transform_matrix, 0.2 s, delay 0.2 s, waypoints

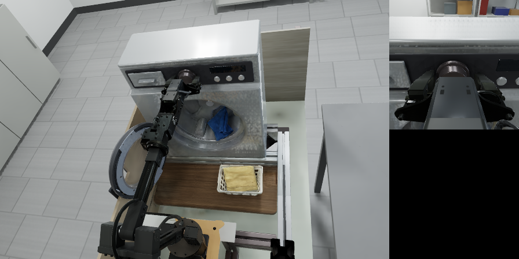R 328 -2 431, 98 -2 -18, -2 -100 1, 55. Camera -199 -253 927, 57 30 -77, 19 -95 -24
matrix: 0.177 -0.016 0.984 0.328 0.010 -1.000 -0.018 -0.002 0.984 0.013 -0.177 0.431; gripper: 0.055

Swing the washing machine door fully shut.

matrix: 0.183 -0.014 0.983 0.306 0.003 -1.000 -0.015 0.003 0.983 0.006 -0.183 0.430; gripper: 0.056
